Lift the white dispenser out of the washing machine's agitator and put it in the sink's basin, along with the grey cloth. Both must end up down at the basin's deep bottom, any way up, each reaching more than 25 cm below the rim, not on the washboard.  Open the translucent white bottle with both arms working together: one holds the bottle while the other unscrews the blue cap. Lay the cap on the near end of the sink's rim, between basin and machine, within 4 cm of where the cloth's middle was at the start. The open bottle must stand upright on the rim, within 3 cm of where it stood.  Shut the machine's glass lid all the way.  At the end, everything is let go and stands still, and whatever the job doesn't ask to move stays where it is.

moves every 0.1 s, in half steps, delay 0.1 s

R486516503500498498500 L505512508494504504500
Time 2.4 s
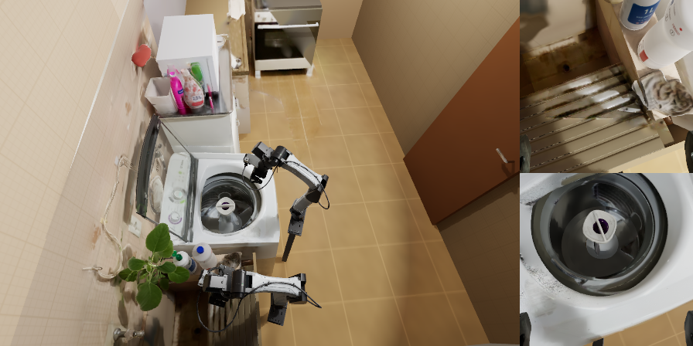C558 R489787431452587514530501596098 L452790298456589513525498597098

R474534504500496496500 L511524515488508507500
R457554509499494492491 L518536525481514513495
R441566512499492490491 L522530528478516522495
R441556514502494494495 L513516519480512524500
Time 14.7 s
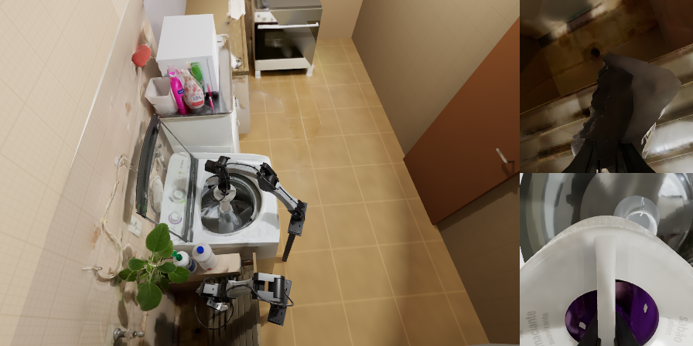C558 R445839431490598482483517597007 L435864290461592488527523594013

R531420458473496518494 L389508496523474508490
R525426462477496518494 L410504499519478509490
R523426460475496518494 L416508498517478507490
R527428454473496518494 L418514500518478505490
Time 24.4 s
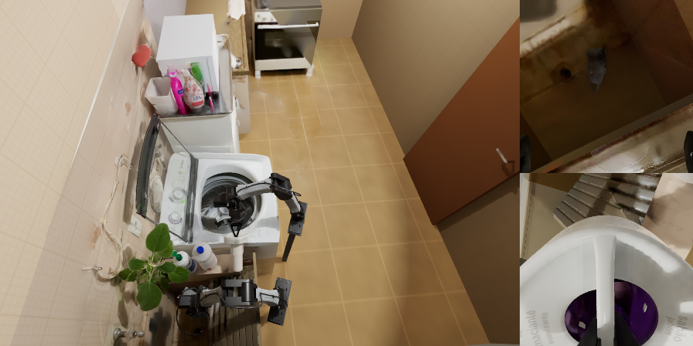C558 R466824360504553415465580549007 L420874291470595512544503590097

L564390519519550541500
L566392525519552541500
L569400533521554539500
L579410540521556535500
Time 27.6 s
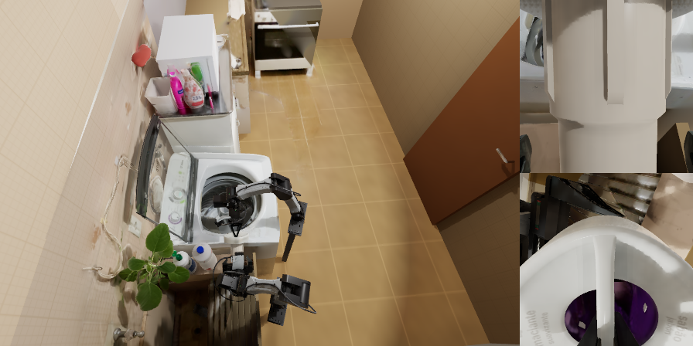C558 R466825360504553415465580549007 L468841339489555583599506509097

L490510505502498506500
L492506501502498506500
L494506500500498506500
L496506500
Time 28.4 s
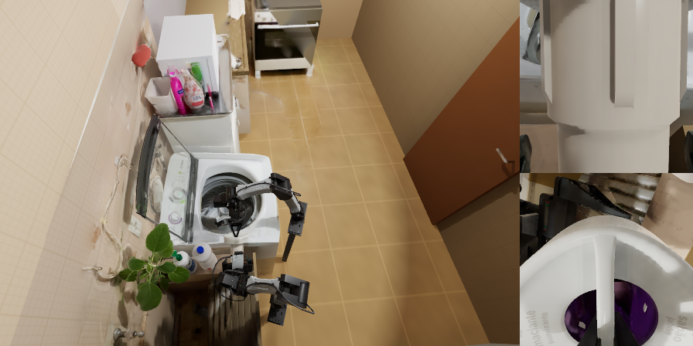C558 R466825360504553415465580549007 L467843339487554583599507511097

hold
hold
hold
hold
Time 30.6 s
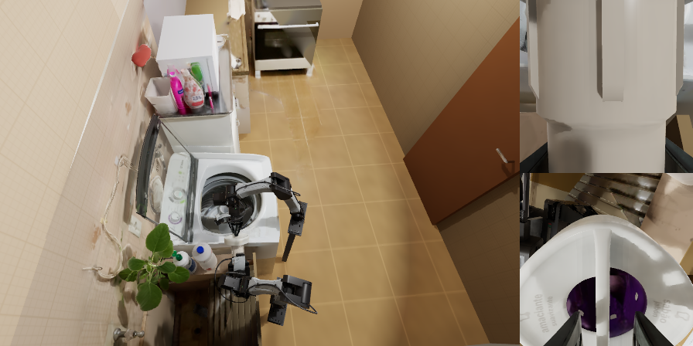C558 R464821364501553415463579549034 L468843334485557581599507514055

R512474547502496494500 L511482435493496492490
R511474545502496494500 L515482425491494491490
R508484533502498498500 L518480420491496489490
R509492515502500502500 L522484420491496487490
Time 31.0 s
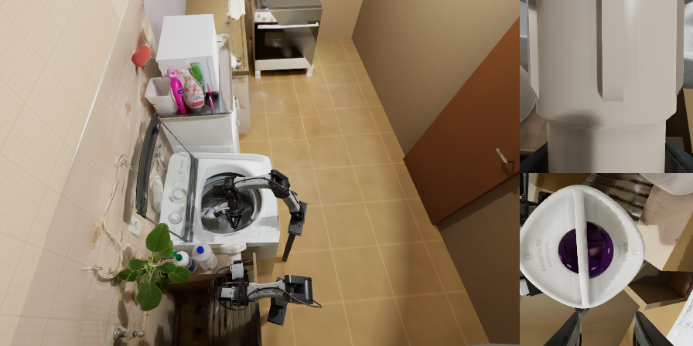C558 R464818370501552415463579548034 L467841324481561577598507519055

R506500504503500508500 L526488416491496483490
R506500502502500506500 L530500444493500482490
R502498498503502512507 L528508442492496479490
R496490496501504520507 L523512436490492477490
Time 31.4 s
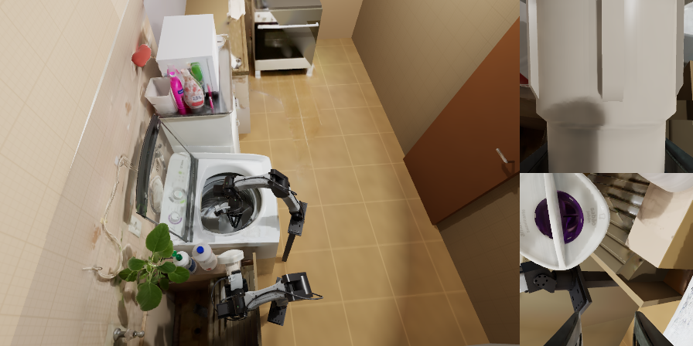C558 R464820371500552415462579548037 L467837311477565572597508524055

R496488494501504520500 L515510427490486475490
R492484495502506524500 L502514424488480475490
R487484493500506526500 L501520426488478473490
R491486491500506522500 L502522440492480475490
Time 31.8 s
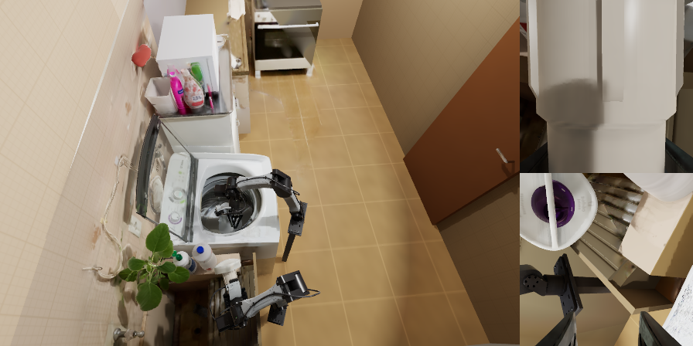C558 R464821371494553415457575550040 L464838298472572564594505535055

R487484489500506524507 L493528438490474475490
R485484487500506526507 L485532437490468473490
R487482487500504524500 L482530443492468475490
R485482487498504526500 L469534432488464479490
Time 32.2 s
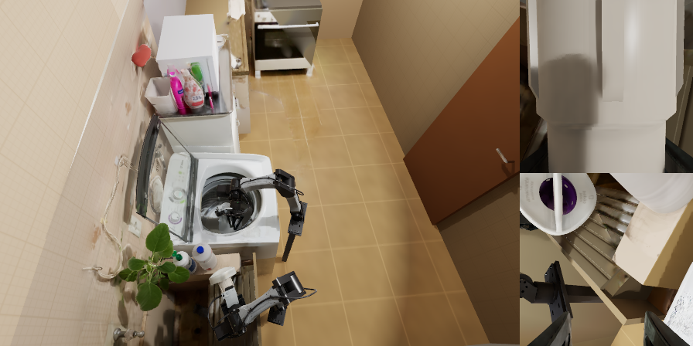C558 R463822370489552415453572551047 L462840291471577557590501544055

R483482487498504528500 L462536427486458479490
R487484489498504524500 L467534432489462483490
R483480487498506528507 L459536429487460483490
R481478487498506530507 L454540423487456483490
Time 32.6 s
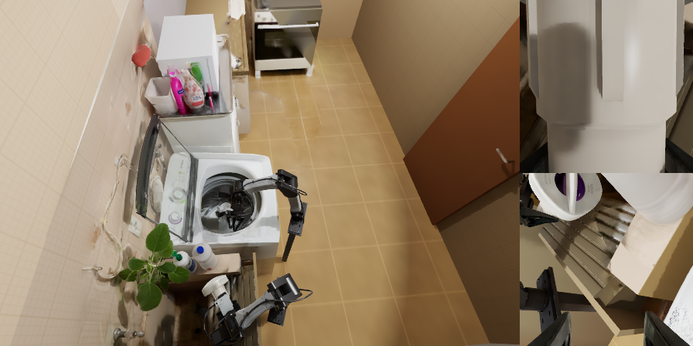C558 R462824369483550415448569551048 L458844282468582547582499558055

R485478489500504526500 L459536433489462485490
R481476489500504528500 L451542433487458485490
R479478490500506530500 L443546434487454483490
R485480489500506526500 L450542444489460485490
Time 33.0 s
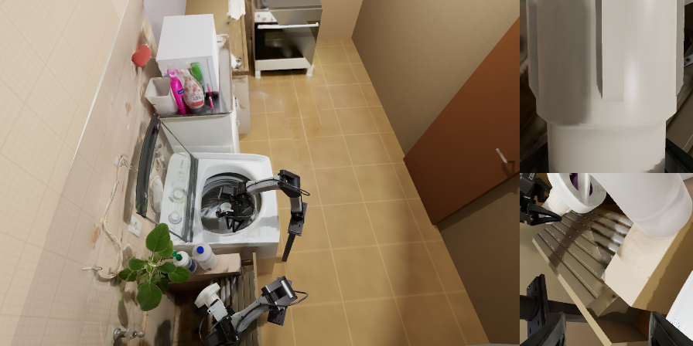C558 R461825367477548415444564552053 L452848274467587537571497571055

R481478489500506528508 L440546446489458487490
R477476490500506532508 L432550455489456487490
R479478491500506528500 L435546463489460489490
R477478492500506530500 L429552465489458489490
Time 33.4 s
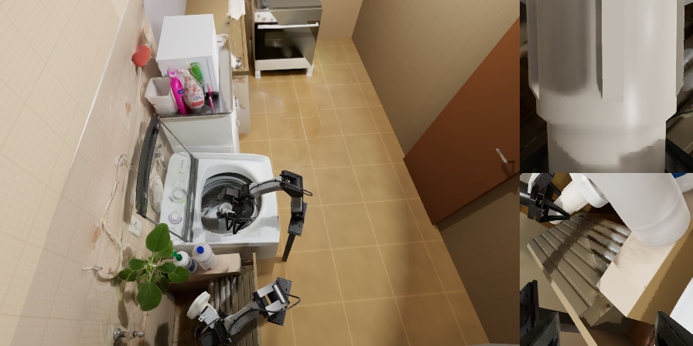C558 R460826366472545415440560552061 L444854269468590528556495583055

R475476492500508532500 L425554465491456491490
R477476492502508530500 L425554465491458491490
R475474492502508532507 L421558468491456491490
R471472494502508534507 L417558468489452491490
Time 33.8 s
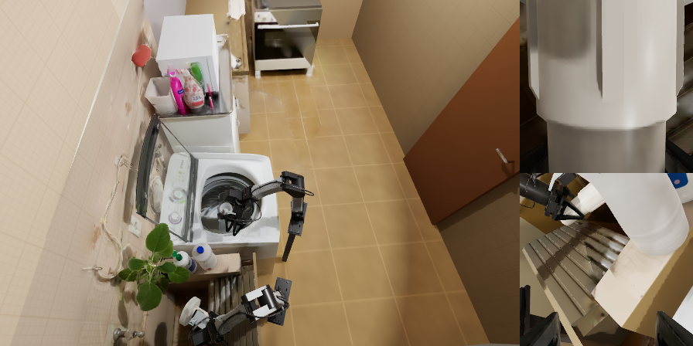C558 R459827364467541415435556552064 L434862267470593520539493592055

R474476496504510532500 L422556470489456493490
R474476496504510532500 L420558470487454493490
R472474496504512534500 L421562468487452493490
R472474496504512534500 L423558468487454493490
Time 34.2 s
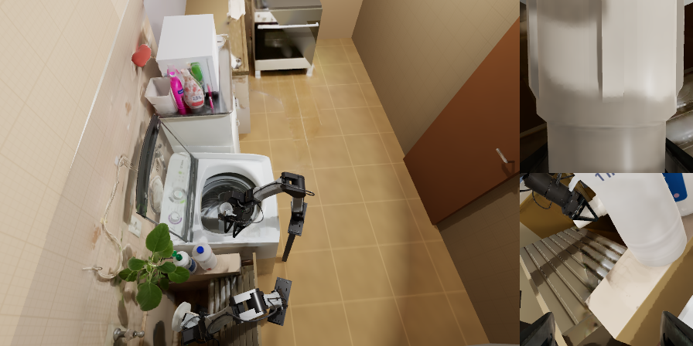C558 R458828363463538415431550553067 L423870266472595513521493597055

R470472496504512534507 L428566469487456493490
R468470496503512536507 L432572469487456491490
R468470498502512534500 L440572470487460491490
R470474498502514534500 L448582472489464491490
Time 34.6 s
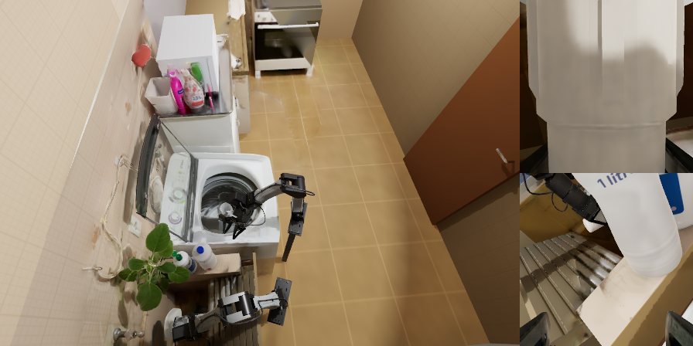C558 R457829362458534416428544554074 L413878264475597507504493600055

R468476498502514534500 L456588475489466489490
R470478498502514532500 L462588475489470491490
R468478498502514530507 L472598478487474489490
R468482498502514530507 L481602481489478489490
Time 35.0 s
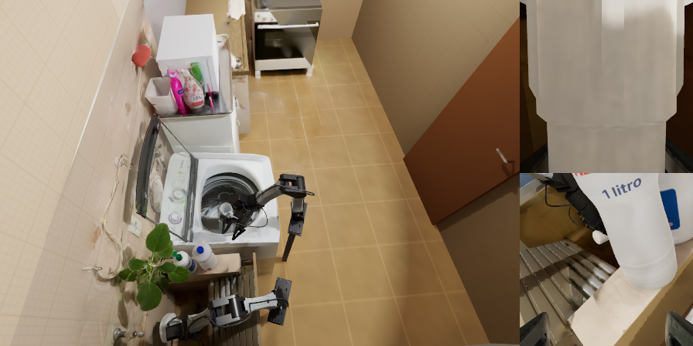C558 R456828361453529417425536555077 L407889264479598505491493599055

R468488498502514528500 L480608479487480489490
R468494498500516526500 L485610481487484491490
R468492498500516526500 L489612481487486491490
R468488500500516528500 L493612480489488491490
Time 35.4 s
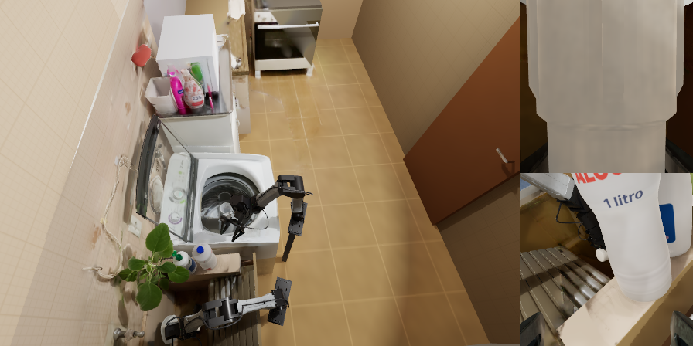C558 R454829359449524417423530556080 L405903264484599504485493599055

R470482502500514524500 L493592480488490495490
R470482502500514524508 L497592482488492495490
R472484502500516524508 L499598484487492493490
R474490500500516524500 L493610482487492493490
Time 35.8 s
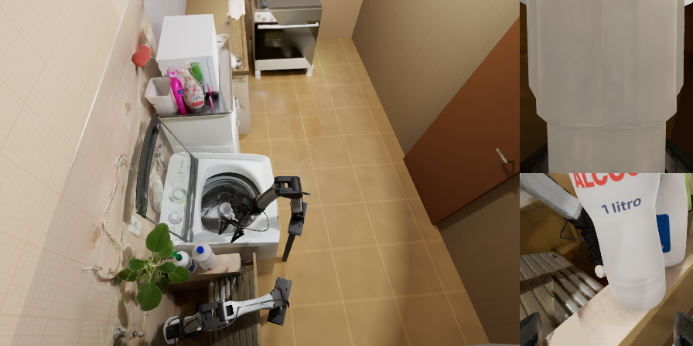C558 R453829359446520418421524557088 L403915264487599505483493598055

R476490500500514522500 L501598484487494493490
R474486502500514524500 L511602487489494489490
R472482502498516526500 L511604487489494489490
R474484502498516526500 L507612487489492489490
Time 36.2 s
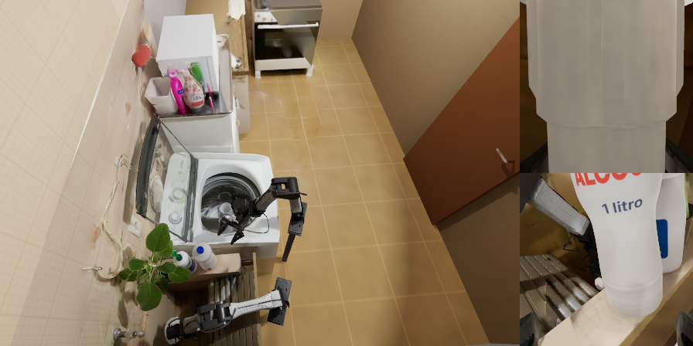C558 R452831358444516419421518558088 L400927263487599505481493598055

R476484502498516522500 L521598490489492485490
R474482502498516524507 L538602493491494481490
R474480502498516524507 L546608495490494479490
R474484502498516524500 L546614493491494481490
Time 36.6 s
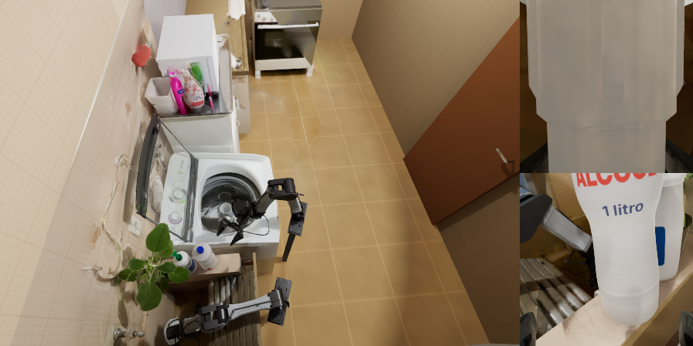C558 R451831357442512419420513559094 L397938263487599504480493598055

R476484504498516522500 L552602494490494479490
R478480506498516522500 L564592495490494479490
R478480506497516520500 L564578495490494479490
R480480505497514520500 L560570494491496483490
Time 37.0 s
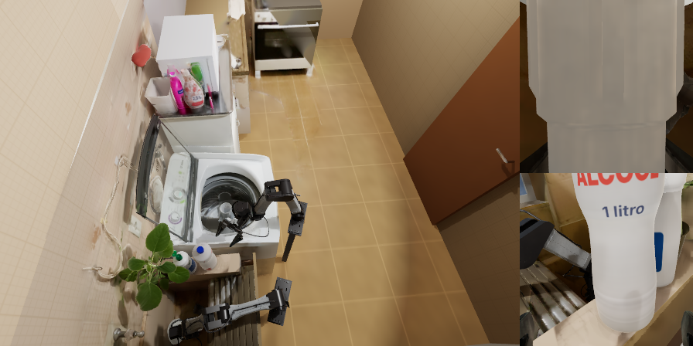C558 R450832356441509420421509560094 L401949264491599505478493597055

R480482505497514518500 L554566492489496485490
R480482505497514516500 L554562492489496485490
R482482505497514516500 L551558490489496487490
R482482505497514514500 L549554488489496487490
